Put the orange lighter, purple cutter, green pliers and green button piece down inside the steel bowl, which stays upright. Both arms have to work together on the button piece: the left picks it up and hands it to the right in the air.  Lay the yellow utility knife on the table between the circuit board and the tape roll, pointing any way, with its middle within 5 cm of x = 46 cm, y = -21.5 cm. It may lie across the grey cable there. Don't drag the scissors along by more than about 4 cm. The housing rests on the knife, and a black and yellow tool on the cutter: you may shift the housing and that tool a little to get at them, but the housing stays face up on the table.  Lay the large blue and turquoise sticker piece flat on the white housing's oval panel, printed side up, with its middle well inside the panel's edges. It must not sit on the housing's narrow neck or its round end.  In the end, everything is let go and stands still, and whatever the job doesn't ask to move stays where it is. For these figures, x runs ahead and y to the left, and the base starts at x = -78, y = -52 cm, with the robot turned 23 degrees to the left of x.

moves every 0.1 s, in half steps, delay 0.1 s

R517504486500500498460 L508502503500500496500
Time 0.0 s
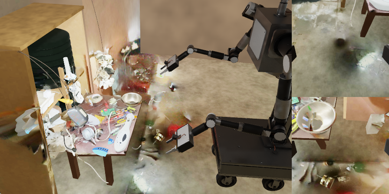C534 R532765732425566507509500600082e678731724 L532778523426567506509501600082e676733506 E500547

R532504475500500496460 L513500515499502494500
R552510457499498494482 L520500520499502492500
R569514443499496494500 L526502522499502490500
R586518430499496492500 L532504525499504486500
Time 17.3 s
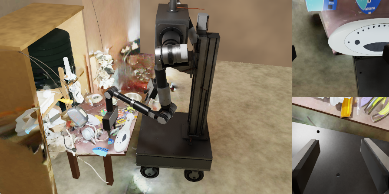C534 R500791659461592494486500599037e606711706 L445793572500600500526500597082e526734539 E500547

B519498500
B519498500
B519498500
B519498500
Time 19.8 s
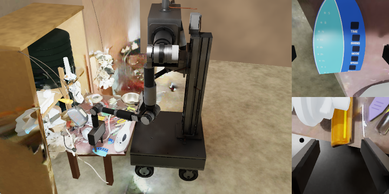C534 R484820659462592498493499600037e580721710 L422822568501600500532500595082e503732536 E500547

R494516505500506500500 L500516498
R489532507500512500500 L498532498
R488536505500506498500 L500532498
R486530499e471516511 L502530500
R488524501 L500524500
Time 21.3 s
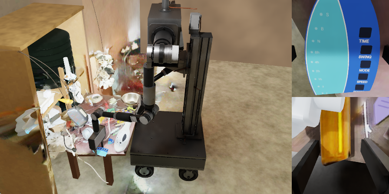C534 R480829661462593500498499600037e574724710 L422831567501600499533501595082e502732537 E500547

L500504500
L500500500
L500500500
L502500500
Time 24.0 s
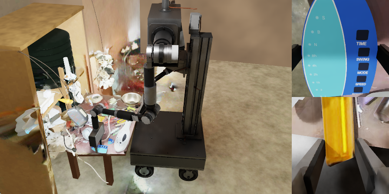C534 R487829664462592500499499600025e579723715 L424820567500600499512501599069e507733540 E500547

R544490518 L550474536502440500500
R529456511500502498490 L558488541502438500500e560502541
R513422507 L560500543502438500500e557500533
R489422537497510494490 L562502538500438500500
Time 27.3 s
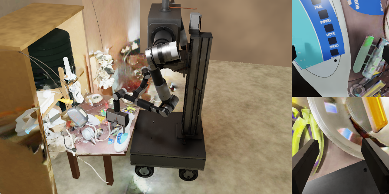C534 R481815687463589526554498584039e582719706 L450814604497600501414497550082e526733553 E500547

R521512404512524519500e471496450 L455512560502536504500e408504478
R510520435507516513500e459520490 L469518533500526504500
R491526473507506511500 L483522514500516502500
R495518490503504506500 L496514504500506500500
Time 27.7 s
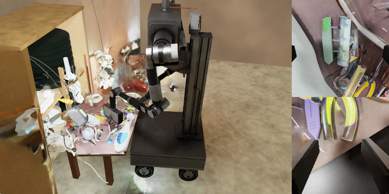C534 R484820673458583537565499576039e578717696 L444818614496600504426495567082e512733552 E500547

R500504498 Le489500487
Le491502487
hold
hold
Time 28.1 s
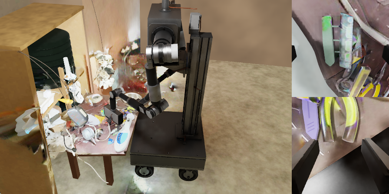C534 R483820673458583537566500576039e577718696 L444818614496600504426495567082e511733551 E500547

hold
R498504500495500492519
R496508502489500485519
R492510505484500483500e487518527
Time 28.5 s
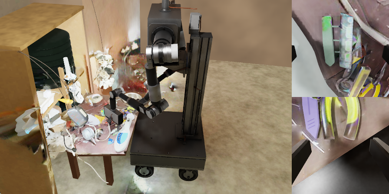C534 R483821672462586533565499576058e576719697 L444818614496600504426495567082e511733551 E500547

R492512505484500483500e479524536
R487516509487500485500
R489518509487502487500
R489520511493502493500e473520529
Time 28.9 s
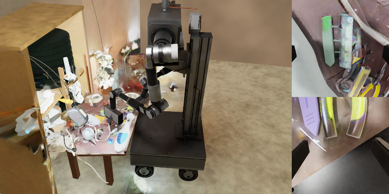C534 R482824673473594523565500576058e572722701 L444818614496600504426495567082e511733551 E500547

R487524511e471522533
R487520509
R493514509
R496508504
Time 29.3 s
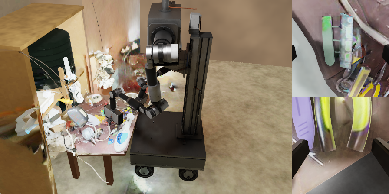C534 R479828675474594522566500575058e568725705 L444818614496600504426495567082e511733551 E500547

Re495506513
Re497506510
hold
hold
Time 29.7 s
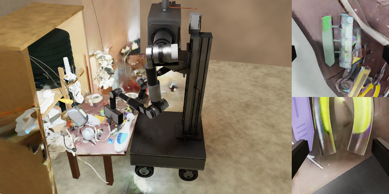C534 R479828675474594522566500575058e567726706 L444818614496600504426495567082e511733551 E500547

hold
R500500500500500500460
R500500500500500500460
R500500500500500500460
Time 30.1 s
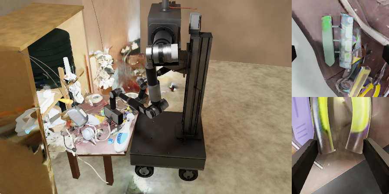C534 R479828675474594523566500575040e567726706 L444818614496600504426495567082e511733551 E500547

R500500500500500500460
R500500500500500500460
hold
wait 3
R515496489
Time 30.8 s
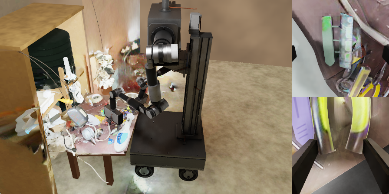C534 R479828675474594523566500575040e568725705 L444818614496600504426495567082e511733551 E500547

R528492475
R524462478500496500462
R517432484500494498464e526496516
R507418513498486496486e526504542
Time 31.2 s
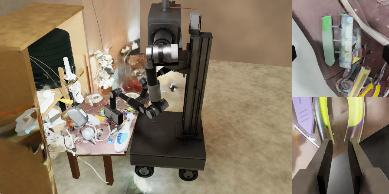C534 R484820671475594522564499576000e571724706 L444818614496600504426495567082e511733551 E500547

R496410539498476496500
R500500500500500500500
R500500500500500500500
R505476512500490496500
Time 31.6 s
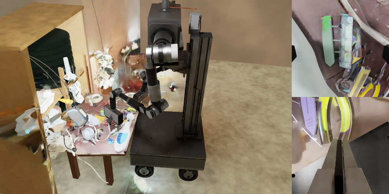C534 R484811673475595519557499582000e574724710 L444818614496600504426495567082e511733551 E500547

R497488508
hold
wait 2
R503514494507502507540
R505526489512504517540
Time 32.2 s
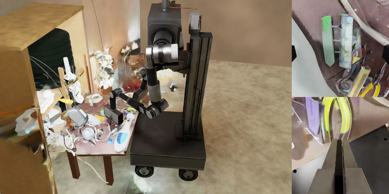C534 R483811676472594522558498582020e575724710 L444818614496600504426495567082e511733551 E500547

R510538483516506523537
R512544479519508526518
R510536481516504519500e477506488
R506526483511502513500e471510495
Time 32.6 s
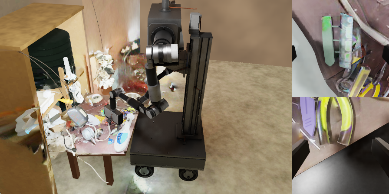C534 R487820672459585534562498578057e574724708 L444818614496600504426495567082e511733551 E500547

R499512492505500508500
hold
hold
hold
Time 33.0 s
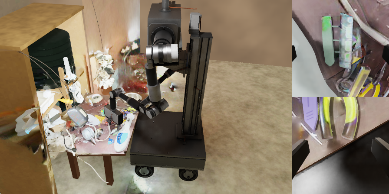C534 R486821671456582536562499578057e571725707 L444818614496600504426495567082e511733551 E500547

hold
R489512507
R479526512
R479528514
R483526514
R487522511e475512516
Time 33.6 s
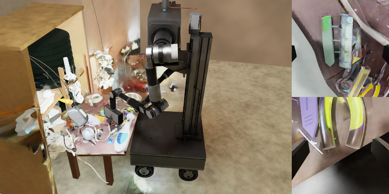C534 R482826673456582536562499579057e568726708 L444818614496600504426495567082e511733551 E500547

R491516509e477512516
R492508505
hold
hold
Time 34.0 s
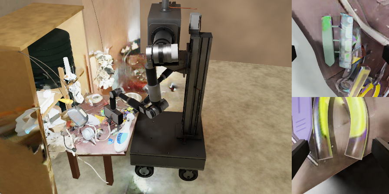C534 R481828675456582536562499578057e564728710 L444818614496600504426495567082e511733551 E500547

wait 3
R500502500
R498504500
R500504500
R500502500
R500504500e489506511
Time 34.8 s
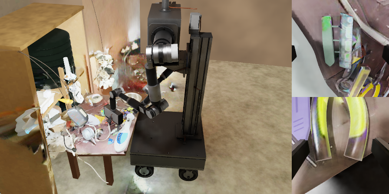C534 R481829675456582536562499578057e564728710 L444818614496600504426495567082e511733551 E500547

R500504500e487506511
R496502502
R500500500
hold
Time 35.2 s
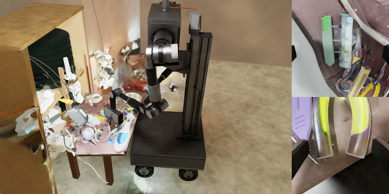C534 R481829674456582536562499578057e563729711 L444818614496600504426495567082e511733551 E500547

R500500502
R502498502
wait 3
R500500500500500500460
R500500500500500500460
R500500500500500500460
R500500500500500500460
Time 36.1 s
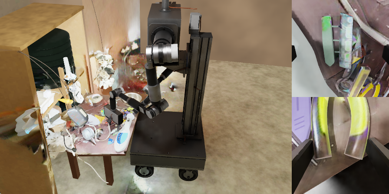C534 R481829674456582536562499578047e563728711 L444818614496600504426495567082e511733551 E500547

R500500500500500500460
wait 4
R513492491
R528486481
R523456484500496498490
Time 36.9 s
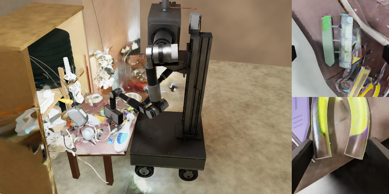C534 R484828674456582536562499578047e566728712 L444818614496600504426495567082e511733551 E500547

R511426491498494496490
R501424528495484492490
R493432559495474488490
R489464593495468486490
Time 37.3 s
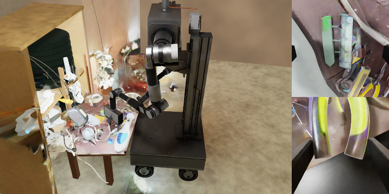C534 R484812677457586528551498586047e572727723 L444818614496600504426495567082e511733551 E500547

R485492616495462484490
R479496622495462484490
R482502628496462482490
R481504618498466484490
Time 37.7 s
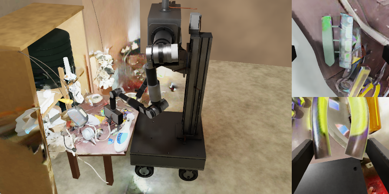C534 R482811700464593510523498597047e573726750 L444818614496600504426495567082e511733551 E500547

R483508602497468486490
R488518565497476492490
R493530537499484494490
R497528512500492496490
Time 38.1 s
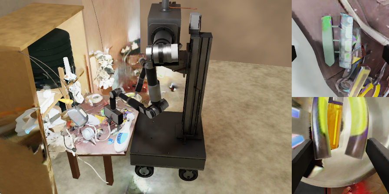C534 R480815714471596501504500600047e568723769 L444818614496600504426495567082e511733551 E500547

R498524504
R500514500
hold
hold
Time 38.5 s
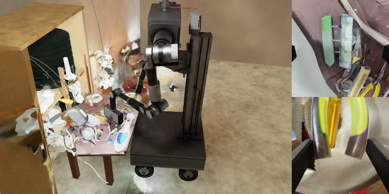C534 R479818715471596501503499600047e567723770 L444818614496600504426495567082e511733551 E500547

hold
R500500500500500500514
R500500500500500500514
R500500500500500500510
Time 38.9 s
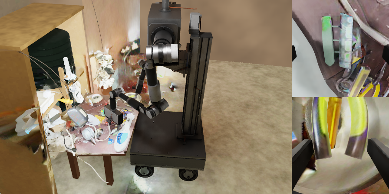C534 R479818715471596501503500600060e566723770 L444818614496600504426495567082e511733551 E500547

hold
hold
hold
R499482492500506496500
R500464482497512494500
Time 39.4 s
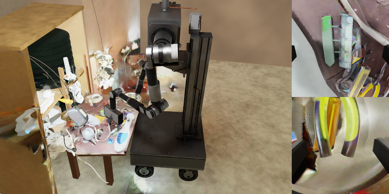C534 R480816715473596502505499600060e565724767 L444818614496600504426495567082e511733551 E500547

R487470447495522490500
R478482418495528484500
R468488393493532485500
R463494383493534485500
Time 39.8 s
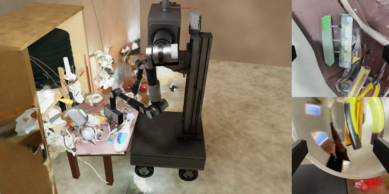C534 R476812700483598504525501597060e558729751 L444818614496600504426495567082e511733551 E500547

R464500379492534483500
R462502379492534483500e439510361
R469520405493528487500e449500388
R479540428495524488500
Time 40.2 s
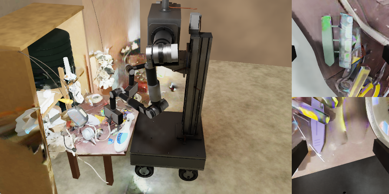C534 R469814676496600501548501587060e547733727 L444818614496600504426495567082e511733551 E500547

R490540461497516492500
R499534486498508496500
R500518498
R500504500
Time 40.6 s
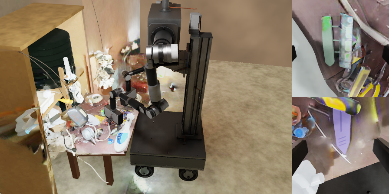C534 R468821672500600500556500583060e542733719 L444818614496600504426495567082e511733551 E500547

hold
hold
hold
R500500500500500500473 L500500500500500500468
R500500500500498498473 L500500500500500500468
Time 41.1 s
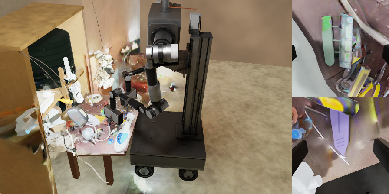C534 R468821672500600500556500583039e542733719 L444818614496600504426495567057e511733551 E500547

R498500500500500500495 L500500500500500500493
hold
hold
hold
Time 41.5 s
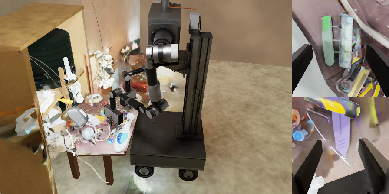C534 R467821672500600500556500583033e541733719 L444818614496600504426495567049e510733551 E500547

R502510500 L498520498
R502518500500498500500 L498538498
R502520500 L498538498
R502522502 L500534498e476500484
R502520502 L500524498e476500480
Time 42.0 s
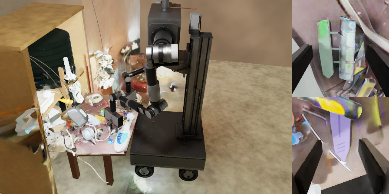C534 R468825672500600500556500583033e541733719 L443826614496600504426494567049e509733550 E500547

R500518500 L498516496
R500514500 L498512500
R500512500 L500512500
R500510500 L500514498e485500487
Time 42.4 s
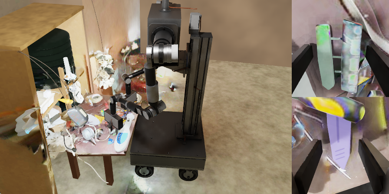C534 R468828672500600500556500583033e541733719 L443829613496600504426495567049e506733548 E500547

R500508500 L500514498e483498486
R500506500 L498506498
hold
hold
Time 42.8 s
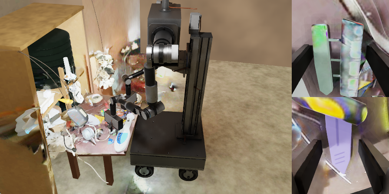C534 R468830673500600500556500583033e540733719 L443831613496600504426495567049e504732547 E500547

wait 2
R500502500
R500504500
R500504498
R500504498
R500504500
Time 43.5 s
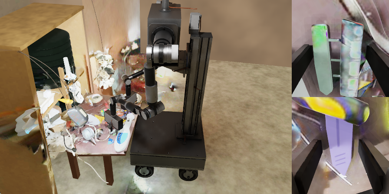C534 R468830672500600500555500583033e540733719 L443831613496600504426495567049e504732547 E500547

R500504500
R500504500
R500500500
hold
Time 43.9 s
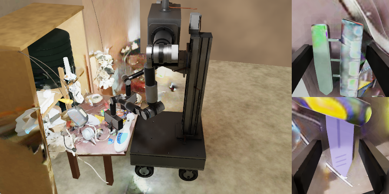C534 R468831672500600500555500583034e540733719 L443831613496600504426495567049e504732547 E500547

hold
R502498500
R502496502
hold
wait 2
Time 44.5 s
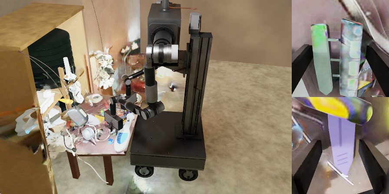C534 R467830672499600500555500583034e540733719 L443831613496600504426495567049e504732547 E500547

hold
R500502500500500500495 L500500500500502500495
R500504500500500500495 L500500500500502500495
R500502500500500500492 L500500500500500500492
R500500500500500500492 L500500500500500500492
R500500500500500500492 L500500500500500500492
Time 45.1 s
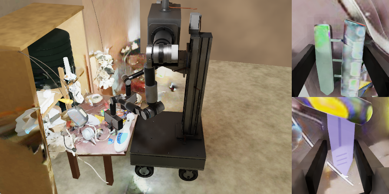C534 R468830672499600500555500583021e540733719 L443831613496600504426494567041e504732547 E500547

R500500500500500500492 L500500502500500500495
R500500500500500500492 L500500500500500500495
R500500500500500500495 L500500500500500500506
R500494500495500490495 L502492500
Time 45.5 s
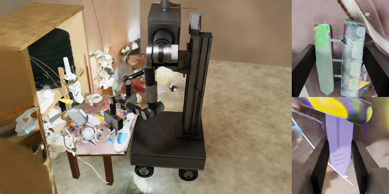C534 R468830672499600500555500583019e539733719 L443831613496600504426494567041e504732547 E500547

R500488500488500483506 L500484500
R496486500486500481500 L500476502
R498486502486500479500 L502470502
R496484502486502479500 L507464505
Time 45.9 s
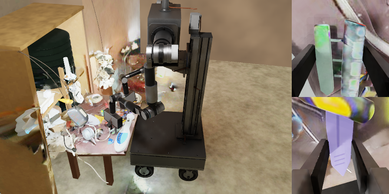C534 R469828671515598490555500584019e534733719 L442825614496600504426494567041e504733546 E500547

R496482500486502479500 L509460509502502500500e496500484
R513484491486500483500 L513458515504504498500e495500486
R531486485489500485500 L520458516504506496500
R540476482495498490500 L529462525504508496500
